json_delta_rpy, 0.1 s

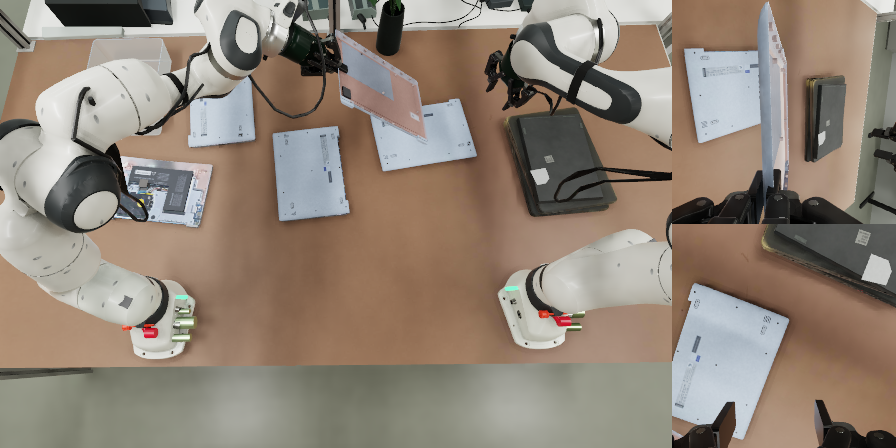R 455 -401 344, -2 0 -100, -87 -49 1, 62. L 513 -5 399, -2 -77 -64, 8 -64 76, 9. Camera -151 20 1221, 31 0 -95, -3 -100 -1

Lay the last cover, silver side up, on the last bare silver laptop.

{"right": {"position": {"x": 0.6, "y": 0.4, "z": -0.1}, "rotation": {"roll": -0.2, "pitch": -0.1, "yaw": 0.0}}, "left": {"position": {"x": 1.1, "y": 9.5, "z": 5.3}, "rotation": {"roll": 2.4, "pitch": 0.0, "yaw": -0.4}, "grip": 0.00}}
